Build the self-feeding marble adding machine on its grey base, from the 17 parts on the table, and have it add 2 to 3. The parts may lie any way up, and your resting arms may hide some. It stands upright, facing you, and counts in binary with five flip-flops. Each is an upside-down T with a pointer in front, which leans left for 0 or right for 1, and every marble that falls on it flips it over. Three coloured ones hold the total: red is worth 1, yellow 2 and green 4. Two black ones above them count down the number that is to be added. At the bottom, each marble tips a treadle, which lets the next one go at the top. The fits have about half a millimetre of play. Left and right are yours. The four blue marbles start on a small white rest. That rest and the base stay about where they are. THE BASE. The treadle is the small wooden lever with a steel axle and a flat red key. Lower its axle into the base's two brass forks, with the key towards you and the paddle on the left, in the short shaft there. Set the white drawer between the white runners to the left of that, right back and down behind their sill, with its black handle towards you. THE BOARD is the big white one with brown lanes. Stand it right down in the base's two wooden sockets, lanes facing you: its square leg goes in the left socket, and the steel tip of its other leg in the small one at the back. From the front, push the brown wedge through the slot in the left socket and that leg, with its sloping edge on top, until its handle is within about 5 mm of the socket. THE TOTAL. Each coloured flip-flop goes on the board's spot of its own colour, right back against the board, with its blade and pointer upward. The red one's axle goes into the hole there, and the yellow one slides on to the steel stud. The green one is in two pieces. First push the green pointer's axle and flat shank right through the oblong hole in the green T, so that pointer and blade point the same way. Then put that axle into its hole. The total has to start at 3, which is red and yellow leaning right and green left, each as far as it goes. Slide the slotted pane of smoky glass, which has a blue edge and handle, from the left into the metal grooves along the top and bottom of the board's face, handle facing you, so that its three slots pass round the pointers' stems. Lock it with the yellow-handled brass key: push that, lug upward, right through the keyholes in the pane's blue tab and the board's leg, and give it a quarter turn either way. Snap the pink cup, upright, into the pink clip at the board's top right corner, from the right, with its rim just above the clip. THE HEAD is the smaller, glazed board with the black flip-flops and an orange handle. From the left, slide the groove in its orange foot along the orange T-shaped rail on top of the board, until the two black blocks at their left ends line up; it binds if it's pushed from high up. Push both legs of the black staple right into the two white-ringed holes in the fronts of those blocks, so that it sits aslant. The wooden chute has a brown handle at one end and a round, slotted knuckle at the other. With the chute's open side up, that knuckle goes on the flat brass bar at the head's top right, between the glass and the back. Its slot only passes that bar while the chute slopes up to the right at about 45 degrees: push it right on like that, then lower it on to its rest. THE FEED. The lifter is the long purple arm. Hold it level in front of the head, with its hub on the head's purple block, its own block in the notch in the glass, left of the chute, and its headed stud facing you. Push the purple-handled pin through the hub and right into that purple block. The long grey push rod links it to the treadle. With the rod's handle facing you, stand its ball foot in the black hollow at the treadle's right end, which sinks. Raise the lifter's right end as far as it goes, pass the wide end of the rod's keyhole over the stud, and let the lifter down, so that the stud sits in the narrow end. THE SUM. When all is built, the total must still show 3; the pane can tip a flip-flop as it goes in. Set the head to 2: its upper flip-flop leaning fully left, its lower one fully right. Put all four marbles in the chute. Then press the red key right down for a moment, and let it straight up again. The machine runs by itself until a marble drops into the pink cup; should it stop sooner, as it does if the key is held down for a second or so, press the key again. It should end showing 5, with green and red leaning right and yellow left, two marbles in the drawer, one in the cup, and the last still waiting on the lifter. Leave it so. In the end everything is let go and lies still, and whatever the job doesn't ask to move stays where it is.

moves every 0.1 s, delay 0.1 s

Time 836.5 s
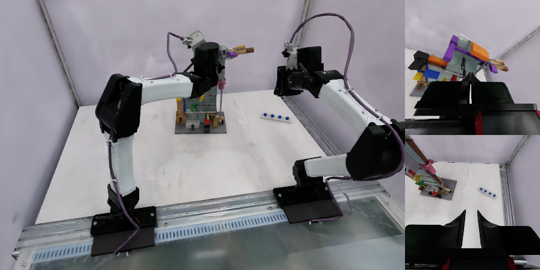C540 R568617456481543588598499522028 L507596473497499600584445502000

R493491509503502502500 L487504496497501504500
R485482519507504504500 L475507492495501507500
R480474528510506505500 L463508488493501510500
R476468532513509507472 L455499482494501509500
R475462533515511509472 L451491478495501508500
R472459532517512511483 L452492475495502508500
